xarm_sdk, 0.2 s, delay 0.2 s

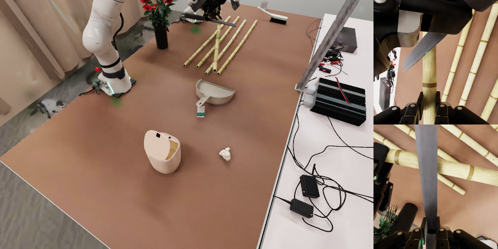R 335 -14 281, -50 -11 -86, 52 -83 -20, 17. L 368 99 238, 70 14 -70, -66 -23 -71, 21. Camera 817 -1084 770, -32 52 -79, 87 49 -3
right.set_servo_cartesian([334.6, -14.0, 280.8, -167.1, 28.4, 38.5])
right.set_gripper_position(160)
left.set_servo_cartesian([367.5, 98.8, 237.6, -134.3, -4.1, -75.1])
left.set_gripper_position(196)

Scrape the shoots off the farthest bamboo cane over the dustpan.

right.set_servo_cartesian([332.3, -17.2, 279.1, -168.6, 29.1, 37.9])
right.set_gripper_position(4)
left.set_servo_cartesian([367.6, 98.7, 237.6, -134.3, -4.1, -75.1])
left.set_gripper_position(3)
